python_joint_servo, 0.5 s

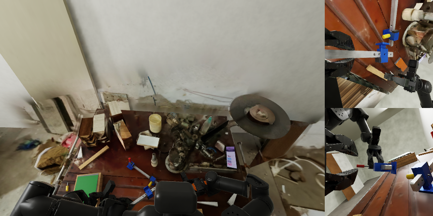R joints -62 -52 101 -111 -154 42 9, 174 65 143, -31 94 -10, -36 -21 -91, 34. L joints -2 124 -73 -141 67 -22 -23, 147 220 95, 17 -76 -63, -70 -54 46, 20. Camera -92 34 1226, 68 4 -74, 7 -100 1
right.servo_j([-1.078, -0.913, 1.764, -1.933, -2.686, 0.741, 0.154])
right.gripper.move(0.034)
left.servo_j([-0.036, 2.166, -1.266, -2.466, 1.170, -0.382, -0.394])
left.gripper.move(0.020)

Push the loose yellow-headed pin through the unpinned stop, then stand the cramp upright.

right.servo_j([-1.070, -0.917, 1.750, -2.057, -2.630, 0.636, 0.128])
left.servo_j([-0.039, 2.159, -1.285, -2.432, 1.219, -0.405, -0.422])
left.gripper.move(0.000)
